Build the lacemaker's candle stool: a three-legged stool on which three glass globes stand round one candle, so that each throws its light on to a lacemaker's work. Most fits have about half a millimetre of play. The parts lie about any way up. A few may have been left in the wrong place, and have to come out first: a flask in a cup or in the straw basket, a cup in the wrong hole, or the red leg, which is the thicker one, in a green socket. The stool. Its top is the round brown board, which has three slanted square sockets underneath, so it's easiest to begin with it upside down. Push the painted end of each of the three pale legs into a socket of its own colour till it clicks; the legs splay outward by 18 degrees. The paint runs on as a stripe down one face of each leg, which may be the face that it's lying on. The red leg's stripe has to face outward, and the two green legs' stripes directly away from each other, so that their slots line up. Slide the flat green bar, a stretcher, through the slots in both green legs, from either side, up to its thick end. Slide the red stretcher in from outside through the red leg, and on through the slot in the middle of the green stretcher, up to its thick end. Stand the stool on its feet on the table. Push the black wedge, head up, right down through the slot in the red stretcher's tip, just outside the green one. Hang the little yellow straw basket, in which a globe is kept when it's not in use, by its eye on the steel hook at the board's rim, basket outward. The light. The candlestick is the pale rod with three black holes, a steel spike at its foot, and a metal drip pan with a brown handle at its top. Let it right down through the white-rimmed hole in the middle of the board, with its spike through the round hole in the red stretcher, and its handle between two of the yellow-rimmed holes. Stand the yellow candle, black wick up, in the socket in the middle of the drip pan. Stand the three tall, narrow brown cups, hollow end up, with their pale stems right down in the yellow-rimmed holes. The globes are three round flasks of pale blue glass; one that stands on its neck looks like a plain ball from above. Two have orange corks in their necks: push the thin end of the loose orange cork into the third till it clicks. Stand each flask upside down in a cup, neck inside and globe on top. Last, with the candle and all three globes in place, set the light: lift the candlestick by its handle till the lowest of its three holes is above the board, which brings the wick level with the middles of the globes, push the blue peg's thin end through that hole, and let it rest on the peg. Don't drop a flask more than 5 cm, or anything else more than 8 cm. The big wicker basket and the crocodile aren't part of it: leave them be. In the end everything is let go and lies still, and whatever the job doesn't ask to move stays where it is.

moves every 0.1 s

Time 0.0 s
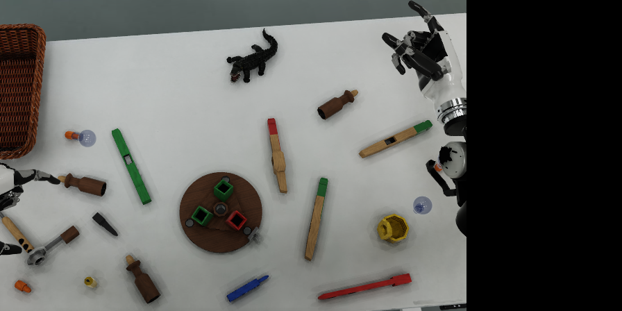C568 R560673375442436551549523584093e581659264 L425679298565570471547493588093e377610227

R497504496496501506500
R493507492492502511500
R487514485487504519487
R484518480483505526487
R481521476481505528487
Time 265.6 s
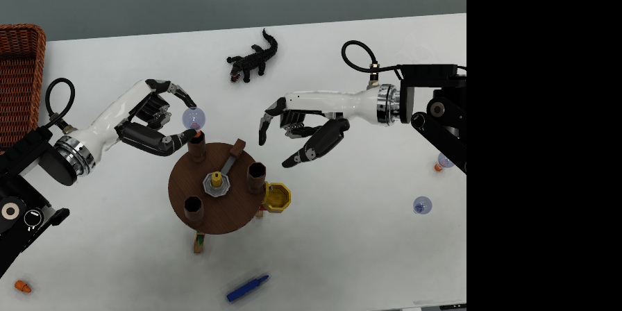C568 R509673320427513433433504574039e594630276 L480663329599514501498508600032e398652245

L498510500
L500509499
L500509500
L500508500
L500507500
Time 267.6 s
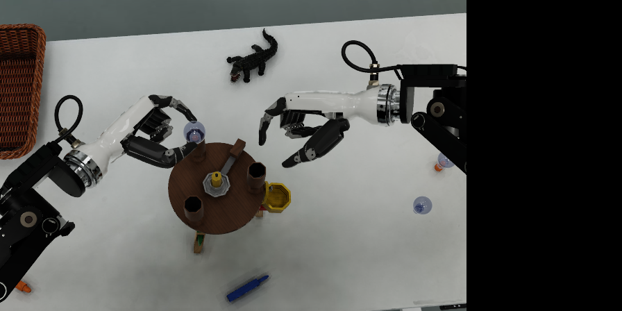C568 R509673320427513433433504574039e594630276 L480673329599515501497508600032e399655243

L500503500
hold
hold
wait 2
R510505502502501497500 L500500500500500500514
R521509504504502494500
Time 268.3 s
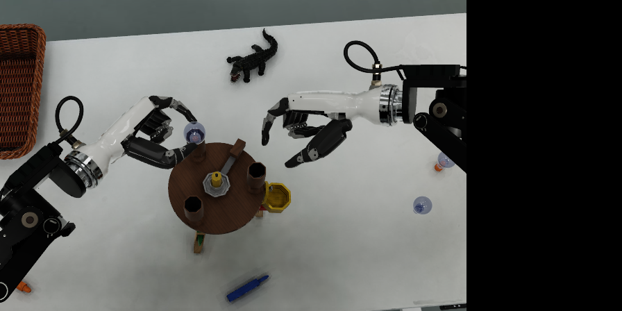C568 R511674321427516434433504574039e596629275 L480673329599515501497508600033e399655243

R539517507507505488500 L499500499500500500520
R550522509510506484500 L499500499500500500514
R557525510511507483500 L498499499500500500507
R558525510511507483500 L497497499
R559526509511507482506 L488492499
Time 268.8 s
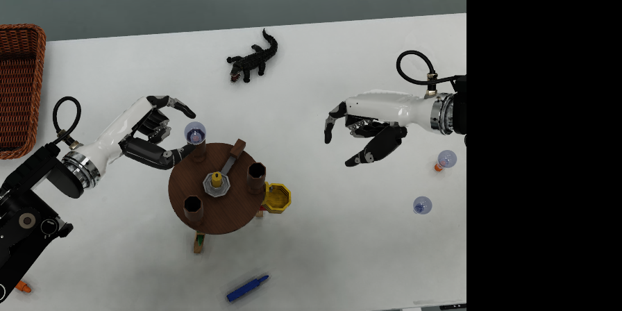C568 R537686326430549448443506582040e605624268 L478673328599515502497508600045e398655242

R559525509511507483506 L481489499
R558525508511507483506 L479490500
R558526508511507482505 L481491499
R558526508510506482505 L489495499
R558526508510506483500 L497499499
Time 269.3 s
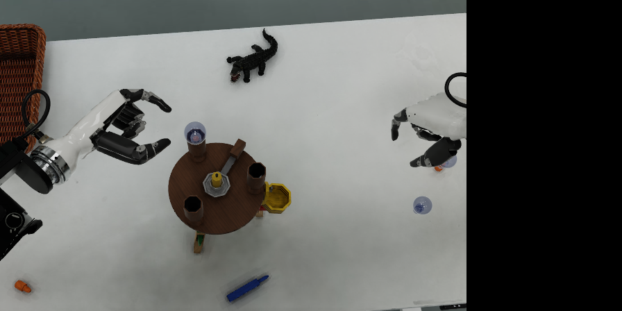C568 R567699331446578469455504589044e611621260 L470668329599515502497507600045e394651240

R556526508511507483500
R555526506510507484500
R542520504507505488500
R531515502505504491500
R514508501502502495500
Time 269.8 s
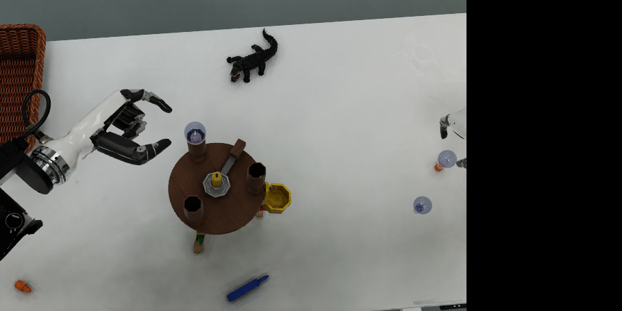C568 R589709335464592486463500593045e612623257 L471668328599515502497507600045e394651240

R504504499
hold
hold
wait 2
R501507500
R501514500
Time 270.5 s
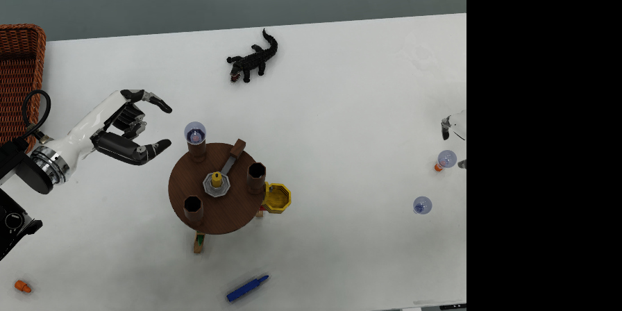C568 R589711335465592486464500593045e612624258 L471668328599515501497508600045e394651240

R501517499
R501515499
R501513499
R500511499
R500509499
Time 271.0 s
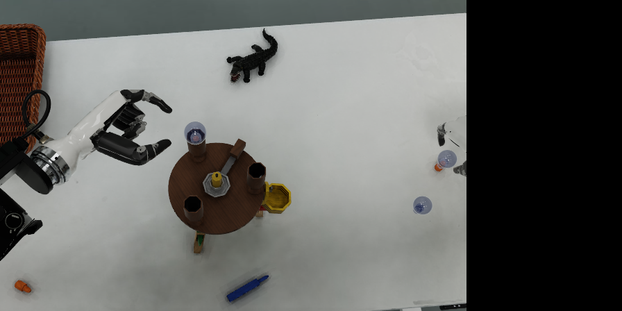C568 R590717335465592486464501593045e610628259 L471668328599515501497508600045e394651240

R500508500
R501508500
R500507499
R500504499500499501487
R499502501500499501487
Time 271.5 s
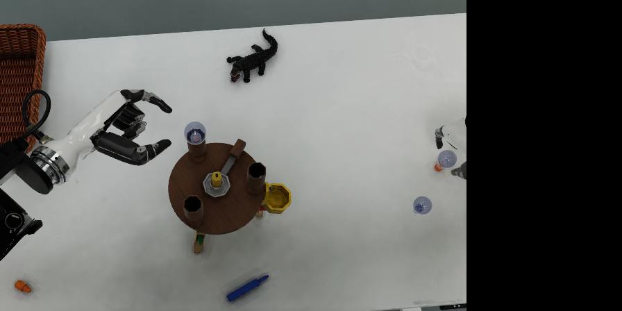C568 R590720335464592485463500593040e609630260 L471668328599515501497508600045e394651240

R500502501500500500488
R498501501500500500493
R499500500500500500470
R500500500500500500472
R500500500500500500473
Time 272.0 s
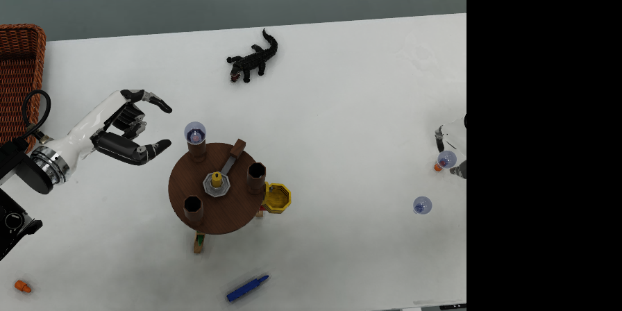C568 R590720336464592485463501593032e609630260 L471668328599515501497508600045e394651240

R500500500500500500473
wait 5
R500493500
R500486500
R493473500501500502490
R485465499501499503490
R470462498502496505490
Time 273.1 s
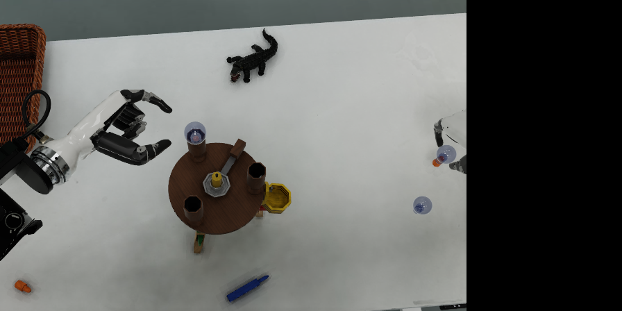C568 R584709334461591484461499592032e612624258 L471668328599515501497508600045e394651240

R459462496502495507490
R452464494501494508490
R451464493501493507490
R450464492501492505490
R450464491500491504490
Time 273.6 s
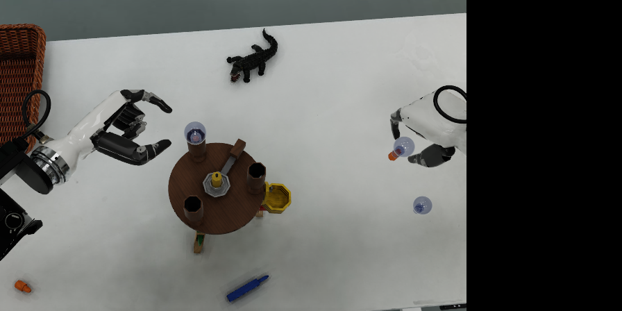C568 R559691330454586479450494587032e613618257 L471668328599515501497508600045e394651240

R449464489500490503490
R448464488501490502490
R446465486501489501490
R446465486501488500490
R446466485502487498490
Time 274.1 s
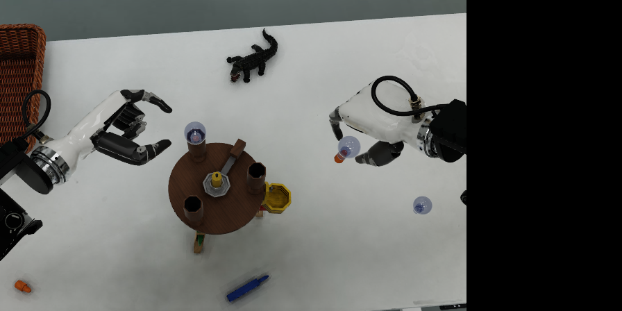C568 R533675323458586470435495576031e609615264 L471668328599515501497508600045e394651240

R445467485503486497490
R443468484503485496490
R442469485503484495490e466500535
R449477488504485495490e465500531
R457487491504488495490
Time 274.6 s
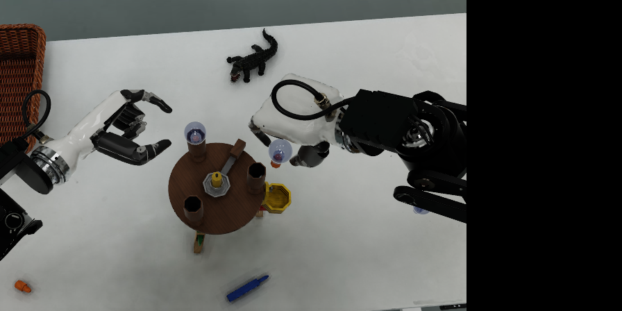C568 R508662316475591466418499557031e596614278 L471668328599515501497508600045e394651240

R474498495502493497490
R485504497501496499490
R495504499
R498501499
hold
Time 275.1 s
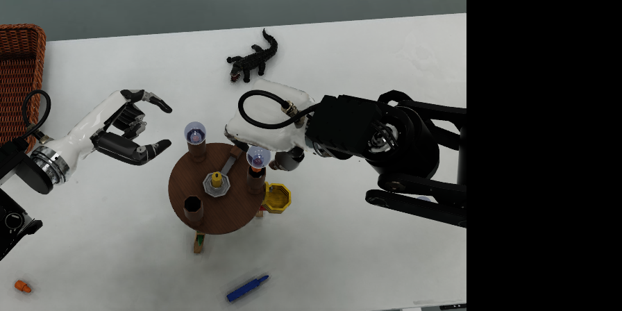C568 R502662315479592466415500553031e590614282 L471668328599515501497508600045e394651240

hold
R500500501499501500490
R500501501498501499490
R500503501498501499490
R499505500498500499490
R500507500
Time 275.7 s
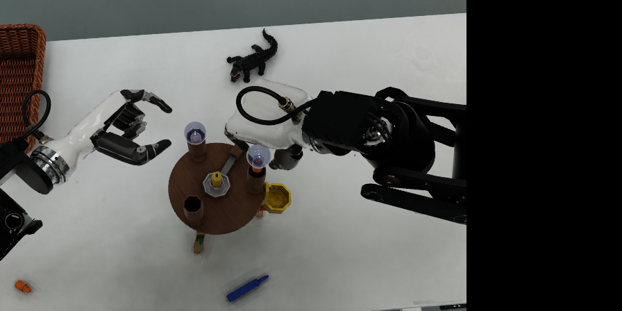C568 R502664315480591464416503554031e589614283 L471668328599515501497508600046e394651240

R500508499
R499511499
R499514499
R500509499
R500507499
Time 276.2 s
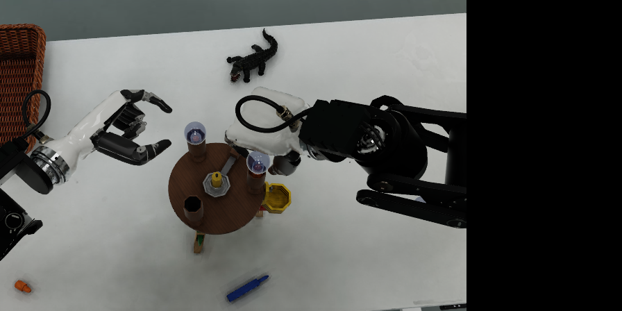C568 R502669315480591464416503554031e589617283 L471668328599515501497508600046e394651240

R499508499
R500509499
R500508499
R500505499
R499506499
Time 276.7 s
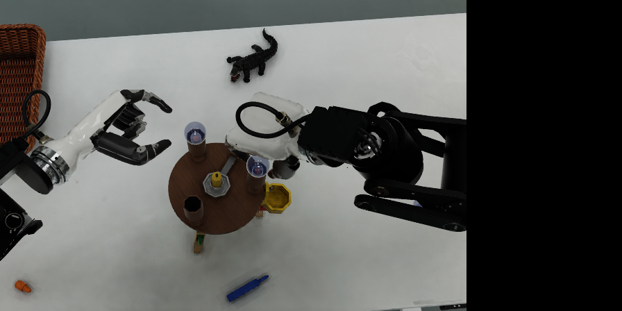C568 R502672315480591464416503554031e589618283 L471668328599515501497508600046e394651240

R499507500
R500505499
R500502499
hold
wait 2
R500500499500500501514
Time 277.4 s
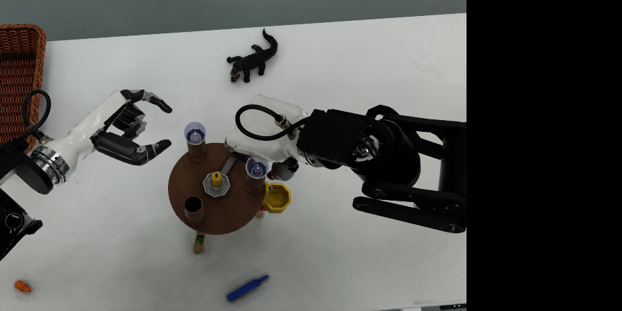C568 R502673315480591464416503554031e589619283 L471668328599515501497508600046e394651240

hold
R501500499500500500521
R501499499500500500514
R501498500500500500507
R502497500
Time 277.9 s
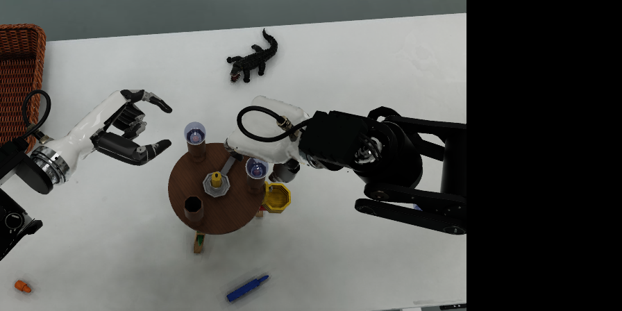C568 R503673314479591464416502554045e590619282 L471668328599515501497508600046e394651240

R501488498
R500479497499501500500
R511481503498505504500
R522488507496508507500
R540508512494512509500
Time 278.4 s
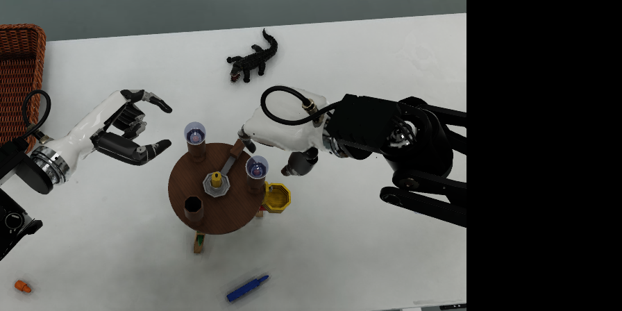C568 R508667315470587461420499560045e596617278 L471668328599515501497508600046e394651240

R551522515493515511500
R560533513494515508500
R561535512496513506500
R559537506497511503500
R559539504498510501500
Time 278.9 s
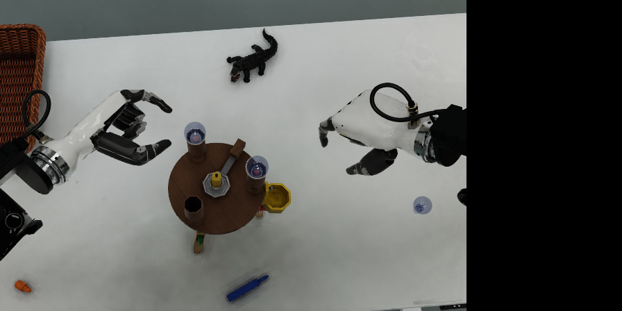C568 R536682321450579464435493575045e610619261 L471668328599515501497508600046e394651240

R557539499499507500500
R558540497500506498500
R556540493499504496500
R555539491499503495500
R553538489499501495500
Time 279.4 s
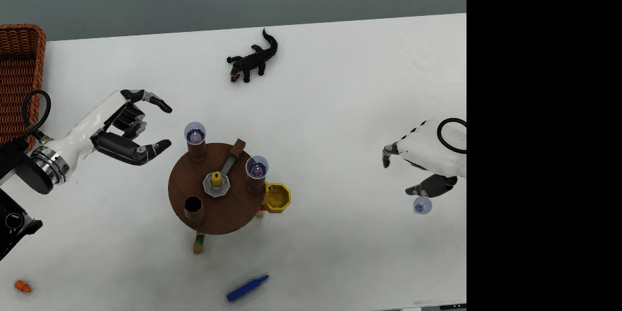C568 R563702319452581468439495579045e615621253 L471668328599515501497508600046e394651240

R551538486499500494500
R539530489499500495500
R526522491499499497500
R512511496
R504504498
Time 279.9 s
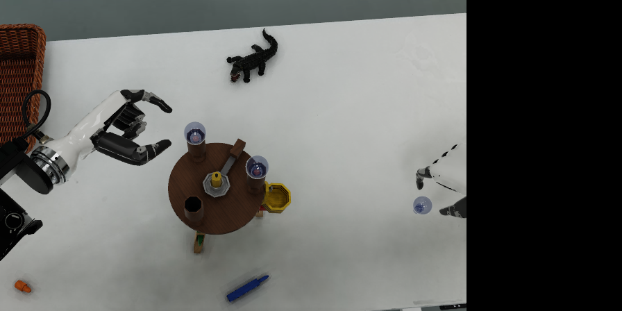C568 R578713315457584467438500579045e615623251 L471668328599515501497508600046e394651240

hold
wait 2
R499507500
R499513501
R498516500
R498515499
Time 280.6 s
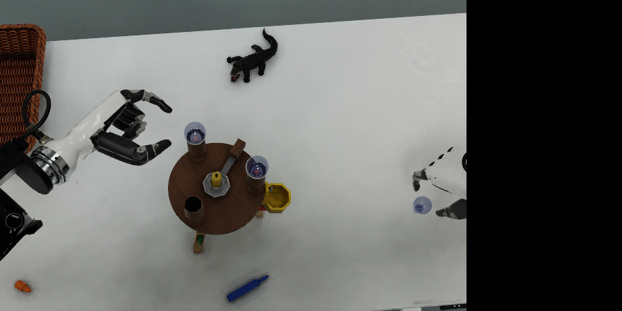C568 R578718315457584467438499579045e614627253 L471668328599515501497508600046e394651240

R499513499
R499510499
R499508499
R500508500
R500508500
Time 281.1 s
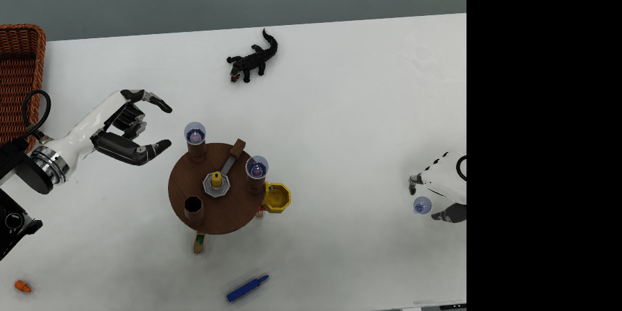C568 R578722315457584467438499579045e612630254 L471668328599515501497508600046e394651240

R499506499
R498504499499500500486
R499502501499500500486
R499501501499500500489
R499500501500500500494
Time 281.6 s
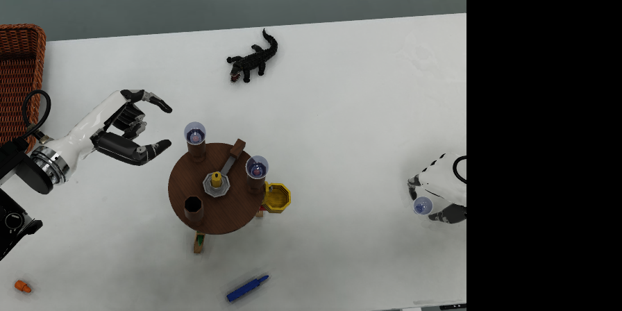C568 R578724315457584466438500579032e612631254 L471668328599515501497508600046e394651240

R499500501500500500470
R499500501500500500472
R500500501500500500473
R500500500500500500473
R500500500500501500473
hold
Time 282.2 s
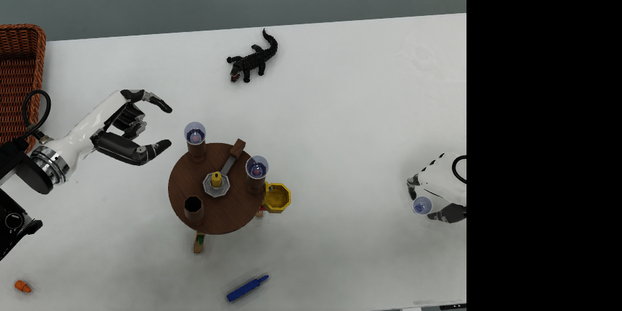C568 R577724315457584466438500579031e612631254 L471668328599515501497508600046e394651240

hold
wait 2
R500491500 L492506495501502503500
R500482500 L484511490502503506500
R501477503 L470522483502504512496
R502477503 L462529476503506516500
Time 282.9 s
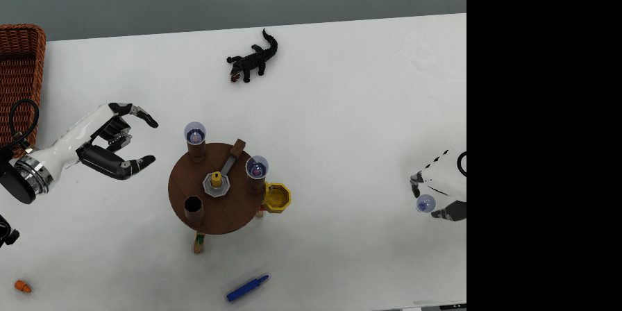C568 R577718314457583466439501579031e613627253 L463674323596527496503504600046e389647236

R501486502 L456533473504506518494
R501495502 L455534471504507518495
L455534470503507518494
L453535471503506519495
L453534472504506519494
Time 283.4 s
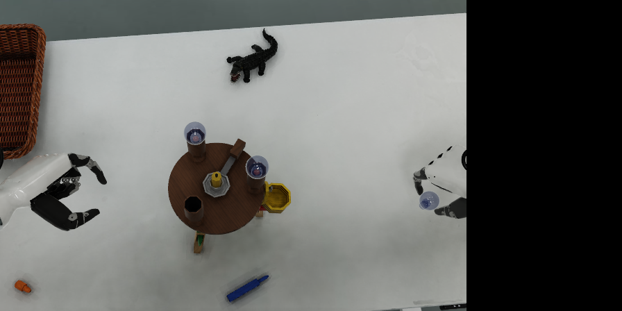C568 R577715315457584466439500579031e614625252 L441690308581557488517498599037e381636225

L454534471504506518500
L454533471504506518500
L454533470503506518500
L454533471503507518500
L455533470504507518500
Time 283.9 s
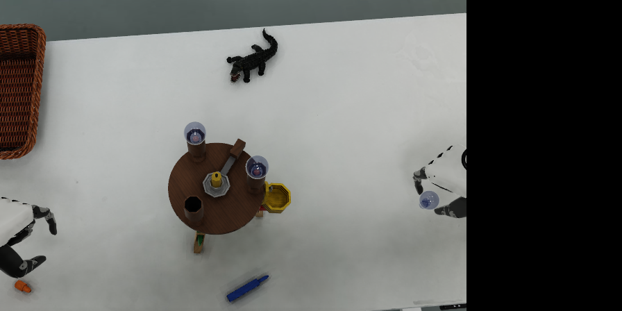C568 R577715315457584466439500579031e614625252 L419707294556582485531497595034e378629218

L457531472504506518500
L459531471503506517500
L468524478502504512500
L477517483501503509500
L488508492501502505500
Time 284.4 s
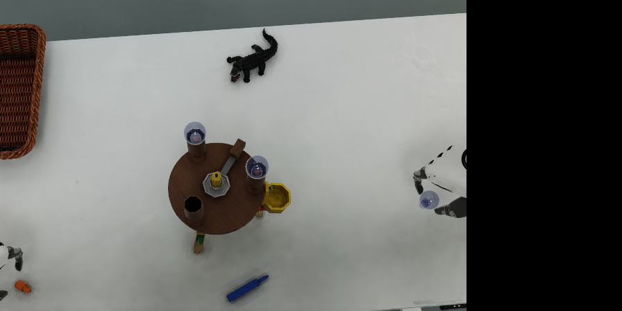C568 R577715315457584466439500579031e614625252 L403719283534593485540500592034e378626214

L495503497
hold
hold
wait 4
L501505500
L501509500
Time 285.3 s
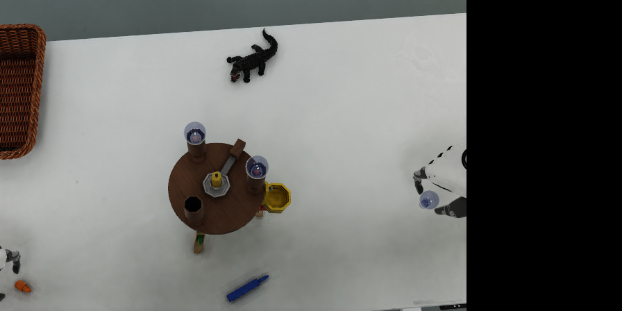C568 R577715315457584466439500579031e614625252 L402721283533593485540500592034e378627214

L502509501
L502505502
L501505501
L500506501
L501507501
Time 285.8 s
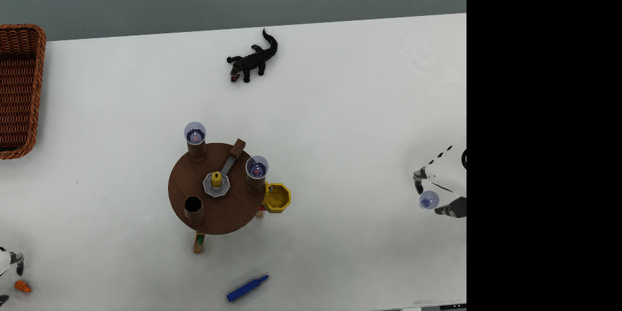C568 R577715315457584466439500579031e614625252 L402724283533593485540500592033e379630214

L502506502500501500500
L501505501
L500504502
L501504501
L501504501
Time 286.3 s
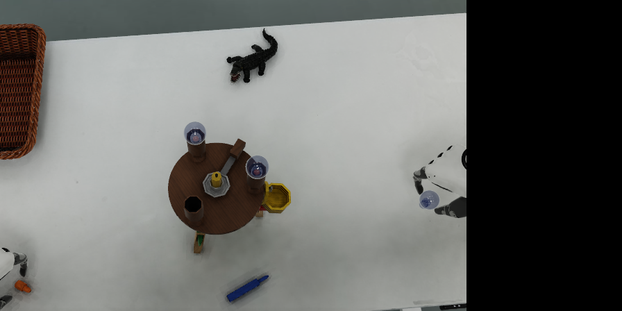C568 R577715315457584466439500579031e614625252 L402727283533593485541501591033e380633215

L501504501
L501503501
L501503501
L500504501
L500504501
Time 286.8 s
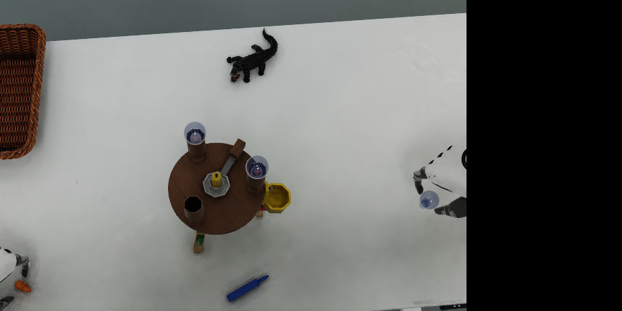C568 R577715315457584466439500579031e614625252 L402729283533593485541501591033e380635215

L501504501
L501503501
L501502502501500499483
L501502502501500499483
L501502502500500500490
